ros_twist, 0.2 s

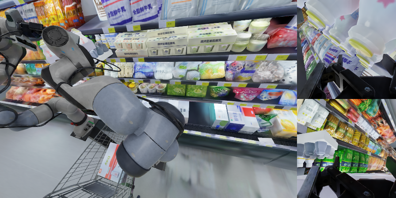R 159 101 152, 41 71 -58, -85 52 4, 88. L 248 204 270, 39 -84 -37, 53 53 -66, 79. Camera -230 -561 442, 55 34 -76, 33 -93 -18

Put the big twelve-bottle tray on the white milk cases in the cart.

right_twist: {linear: {x: -0.053, y: -0.020, z: -0.039}, angular: {x: 0.00, y: 0.00, z: -0.12}}
right_gripper: {position: 0.088}
left_twist: {linear: {x: -0.065, y: -0.036, z: -0.046}, angular: {x: 0.03, y: 0.07, z: -0.16}}
left_gripper: {position: 0.078}
